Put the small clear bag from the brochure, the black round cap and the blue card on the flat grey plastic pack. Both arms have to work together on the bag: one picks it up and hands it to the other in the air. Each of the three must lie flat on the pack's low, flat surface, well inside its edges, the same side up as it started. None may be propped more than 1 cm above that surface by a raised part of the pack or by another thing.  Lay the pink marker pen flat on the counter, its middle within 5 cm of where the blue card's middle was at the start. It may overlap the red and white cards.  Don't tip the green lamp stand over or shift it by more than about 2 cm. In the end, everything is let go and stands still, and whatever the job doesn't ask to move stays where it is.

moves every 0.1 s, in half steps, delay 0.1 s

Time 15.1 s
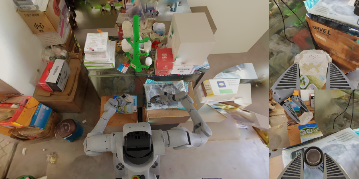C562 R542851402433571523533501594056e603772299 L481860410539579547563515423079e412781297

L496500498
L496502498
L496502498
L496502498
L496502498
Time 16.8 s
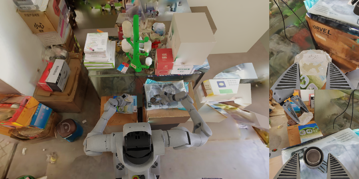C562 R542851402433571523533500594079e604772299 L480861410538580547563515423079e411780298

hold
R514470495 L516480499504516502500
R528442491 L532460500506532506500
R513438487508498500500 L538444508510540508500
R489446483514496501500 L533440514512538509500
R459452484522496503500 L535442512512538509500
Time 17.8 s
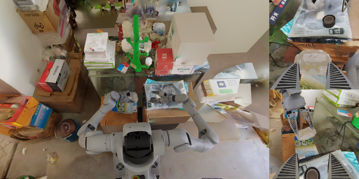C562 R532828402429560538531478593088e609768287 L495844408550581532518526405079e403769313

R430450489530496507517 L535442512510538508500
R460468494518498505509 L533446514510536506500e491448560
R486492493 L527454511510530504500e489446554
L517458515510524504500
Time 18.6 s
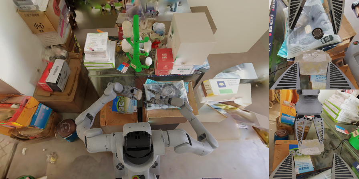C562 R522820401426550545530465589107e608770280 L506831407553583517479533408079e402756330

L507476512506508500500
L508480508504508500500
L512486501502510500500
L512490499500508500500e499470520
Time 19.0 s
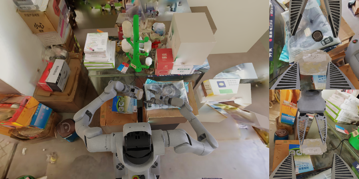C562 R522821401426550545530465589107e608770280 L506827409553583518475535410079e401751333

L514488497500508500500e497466522
L503482512504506500500
L506486508
L506496500
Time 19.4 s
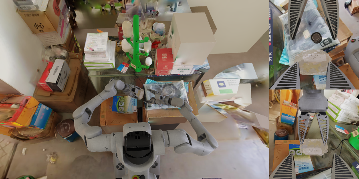C562 R522820401426550545530465589107e607770280 L508826409553583515470535411079e401747336

L504498498
L504498498
L504498498
L506498498
L506498498
L504498498
L504498498
L504498500
L504498500
L504498498
L504498498
R484510507500500500496 L504498498
R473518515 L504498498
R475518521 L504498498
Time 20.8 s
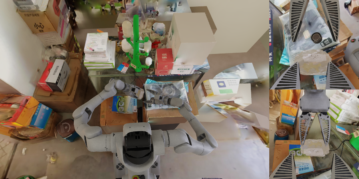C562 R519822401425550544529465589103e606771281 L508826409553583515470535411078e401747336

R485510519 L504500500
R487510515
R487512513
R489512511
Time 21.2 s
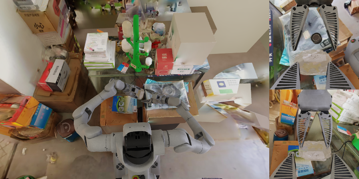C562 R516824404425550544529465589103e604773284 L508826408554583515470535411078e401747336

R494508510
R496508508
R494510508
R494512508
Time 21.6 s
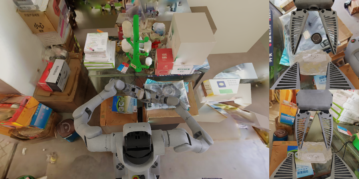C562 R514825405425550545530465589103e603774285 L508826409554583515470535411078e401747336

R494510508
R494510508
R498508506500500500495
R502506504500500500495
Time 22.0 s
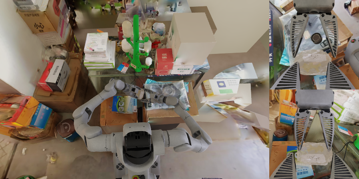C562 R513826406426550545530465589102e602775286 L508826409554583515470535411078e401747336

R500504500500500500490
R498504498498500500490
R498502498498500500490
R498502498498500500490
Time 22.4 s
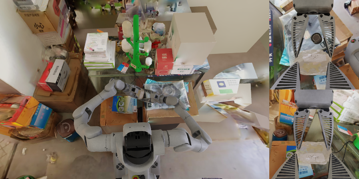C562 R513826407426550545530465589085e602775286 L508826409554583515470535411078e401747336

R498502498500500500490
R498502500500500500490
R498502500500500500490
R498502500500500500490
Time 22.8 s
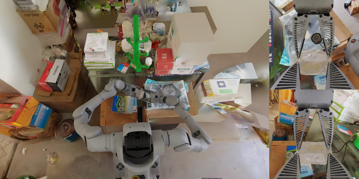C562 R513826407426550545530465589077e602775286 L508826409554583515470535411078e401747336

R498502498500500500495
R498502498498500500495
R498502500500500500495
R498502500500500500505
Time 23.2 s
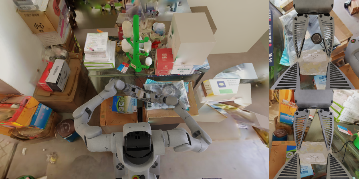C562 R513826407426550545530465589077e602775286 L508826409554583515470535411078e401747336

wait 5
L500500500500500500527
L500498500500500500527
L500498500500500500516
hold
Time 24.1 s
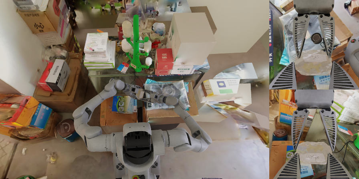C562 R513826406426550545530465589077e601775286 L508826409554583515470535411103e401747336

hold
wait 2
L484476497
L466452494500498500500
L464458498
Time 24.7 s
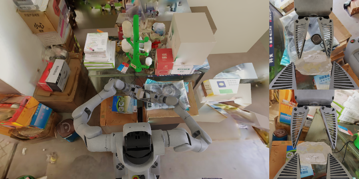C562 R513826406426550545530465589077e602775285 L506820408554583515470536411104e399745335

R524506495494514504500 L465474514498484494500e469474484
R547514490490530505500 L462480532499472488500e467480478
R557524481488536505500 L451486550499466488500
R553526475486534507500 L453492550497464486500
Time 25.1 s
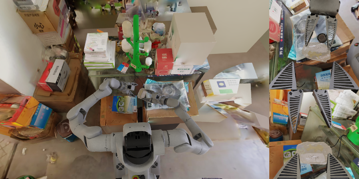C562 R521827407433550555545469584077e602775278 L499814414557579524487537408104e393742331

R555526475486534507500 L458498546497464486500
R555524477486534507500 L460502542497464486500
R555524477486536507500 L460502542497464486500
R557522481488536505500 L460502542497464484500
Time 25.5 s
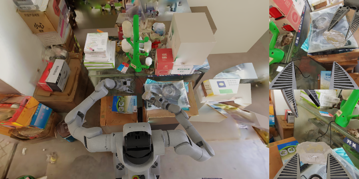C562 R532831404445552566566479572077e599774266 L491812425558572538515536408104e390745325

R555522479488536507500 L462500542495464484500
R557520481488536507500 L464502540495464484500
R557520481486536507500 L464500542497464484495
R559520483488534507500 L464504540495466486495
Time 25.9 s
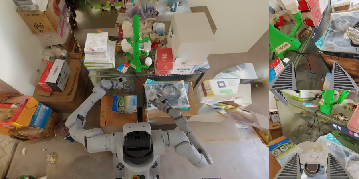C562 R542834401459555573581486557077e593775257 L484809434555567550539533414103e390750321

R559518483488534507500 L466502540495466484491
R559518483488536507500 L464500544497464484495e529550485
R557518483488536505500 L466504542497464484492e535554488
R557520483488536505500 L468506540495464484494
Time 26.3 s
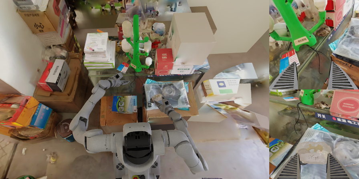C562 R554838399474559576593494536077e585777251 L476807444548561563563526427092e394757319

R551528489490530505500 L466502542495464484490
R542536492494524506500 L468500542495466482493
R536548498496516504500 L472502543497466482491
R530554502496512502500 L472502543497466484494
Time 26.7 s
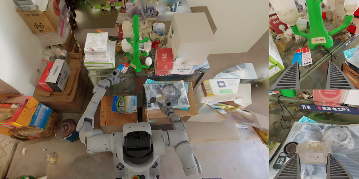C562 R564846397488564576599499517077e576779249 L467804456536556574584515448078e403766319

R518538501498506502500 L480512545495470484493
R506520502 L486518549497472486500
R500508502 L495524554499474488500
L501530558499478490500
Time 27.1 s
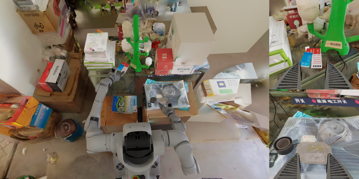C562 R567851397489564576599500514077e574780250 L463808465525555579594506466071e414771322

R498502498500500500522 L505534562499480490500
R498502498500500500522 L503536564500482492500
R500502498500500500513 L504520540500490494500
L501504516
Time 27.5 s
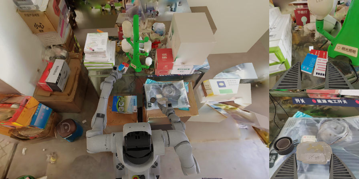C562 R566851397489564576599500514096e574780250 L464814475520555581597500476071e422771327

L496498506
R503476480 L496500504
R506452462 L496500502
R506464466 L496500502
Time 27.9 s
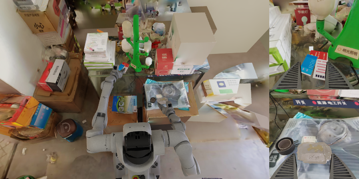C562 R566848395489564576599500514097e575779248 L464814476520555581597499476071e423771328

R514468467 L496500502
R528454463 L496500502
R520464467 L496500502
R528472469 L496500502
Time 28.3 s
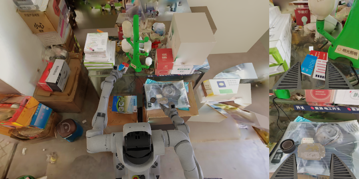C562 R570839389489564576599500514097e577775241 L464814476520555581597499476071e423771328

R541466472 L496500502
R541466472 L496500502
R521482479
R517486483
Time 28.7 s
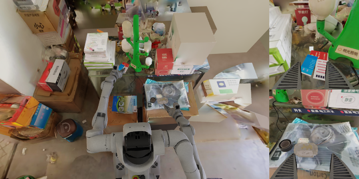C562 R577833385489564576599500514097e579771238 L464814476520554581597499477071e423771328

R523482485
R523484485
R517488487
R513490489
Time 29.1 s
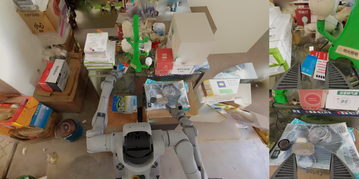C562 R581829383489564576599500514097e580770236 L464814477520554582597500477071e423771328

R510490491
R508492490
R508494492
R508494492
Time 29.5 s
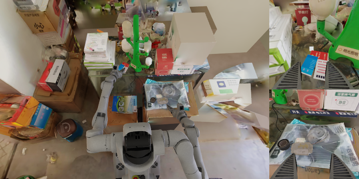C562 R583828382489564576599500514097e580769235 L464814477520554582597500477071e423771328

R508492492
R508494492
R504496494
R502498496
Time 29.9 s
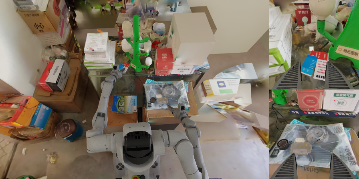C562 R584827381489564576599500514097e581768234 L464814477520554582597500477071e423771328

hold
hold
hold
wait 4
L509508518500498500460
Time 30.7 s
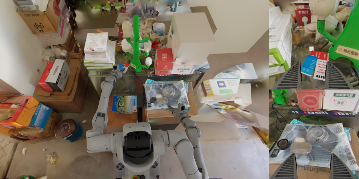C562 R585826380489564576599500514097e581768234 L464814477520554582597500477071e424771328

L520514539500496500460
L532514550500496500460
L533512552502496500483
L531512552502496500489
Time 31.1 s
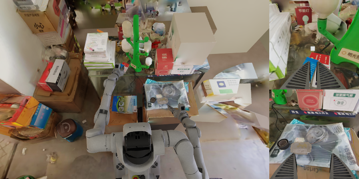C562 R585826380489564576599500514097e581768234 L466818484517555582598500480013e428767334

L532512550
L526514545
L518518541500498500500
L511512523
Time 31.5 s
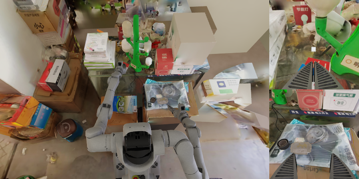C562 R585826380489564576599500514097e581768234 L471822493515554583598500482003e434760342

L508500508
L502504500
L502506500
L502504496
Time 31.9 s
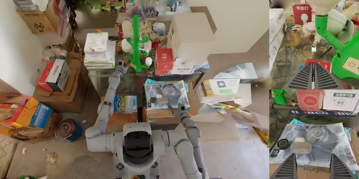C562 R585826380489564576599500514097e581768234 L471823495514554583599500483003e435756345

L502502492
L503506486
L499510482
L499510480
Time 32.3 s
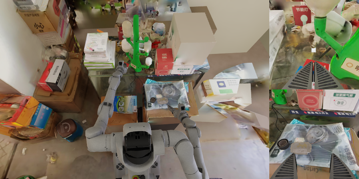C562 R585826380489564576599500514097e581768234 L472822494515554583598500483003e435758344

L501510480
L503512478
L503510474
L501510474
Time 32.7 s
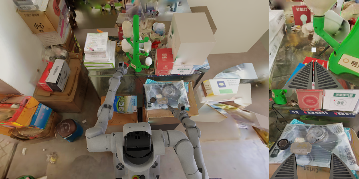C562 R585826380489564576599500514097e581768234 L472822491515553583598500483003e434762340

L501512474
L501512472
L500510468
L498510468
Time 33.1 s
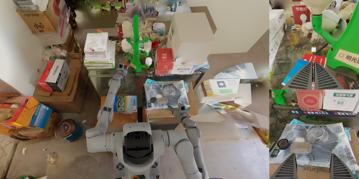C562 R585826380489564576599500514097e581768234 L473822487514553583598501483003e434766336

L498512468
L498512468
L498512468
L497510472
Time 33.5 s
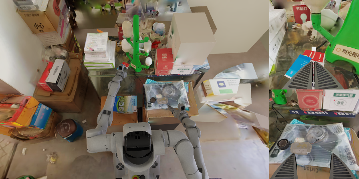C562 R585826380489564576599500514097e581768234 L472822482514553583598501483003e433770332

L497510478
L499502486
L501496490
L497492490494492498510
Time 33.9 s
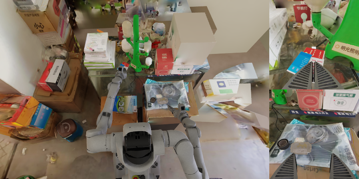C562 R585826380489564576599500514097e581768234 L471822480514554583599501483003e433772330

L489494489490484498510
L495494486486478495524
L495492486484474493520
L499492486484472493528
